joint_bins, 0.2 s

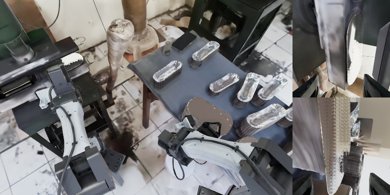R joints 69 92 46 -65 70 22, 219 -136 127, 83 -46 -32, 28 -15 95, 67. L joints 47 45 30 -18 -7 -94, 182 484 170, 48 69 -55, 31 45 84, 50. Camera -120 1 790, 49 19 -85, 36 -93 0

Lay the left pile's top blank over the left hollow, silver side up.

128 128 128 128 128 128 167 127 126 126 131 129 129 130
